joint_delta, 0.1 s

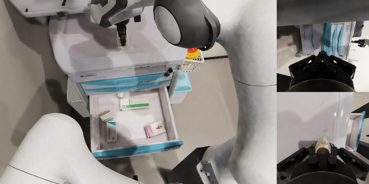R joints 36 38 -11 -101 9 138 65, 592 41 52, 0 -1 -100, -100 0 0, 49. L joints -117 98 -12 -96 66 96 27, 15 60 -301, 98 0 -19, 19 0 98, 1. Camera -70 58 769, 46 -6 -88, -13 -99 0

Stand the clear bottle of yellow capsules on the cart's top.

R500504501500501504500526 L500500500500500500500499
